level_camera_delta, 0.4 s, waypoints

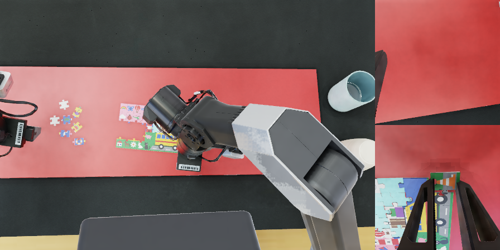R 69 817 111, 0 100 0, -9 0 -100, 18. L -281 769 146, 5 96 27, 99 -1 -16, 95. Camera 852, 8 98 19, 100 -8 0

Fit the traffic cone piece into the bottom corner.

R489510502500499499498 L500500500500500500500
